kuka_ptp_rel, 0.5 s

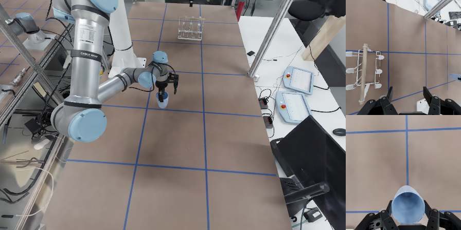R joints 33 -98 125 -76 112 65, 312 -393 131, 0 2 -100, -1 -100 -2, 79. L joints -69 -98 -116 -103 -150 -49, 475 393 328, 1 -40 -92, -1 -92 40, 78. Camera 412 -1135 1005, -2 57 -82, 100 6 1

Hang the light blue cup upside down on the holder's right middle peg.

R: PTP_REL {A1 7.96, A2 6.08, A3 -8.43, A4 26.18, A5 14.55, A6 9.87}
R: GRIP(37.9)
L: PTP_REL {A1 6.77, A2 -11.40, A3 15.37, A4 -49.59, A5 6.95, A6 -39.63}
L: GRIP(78.2)
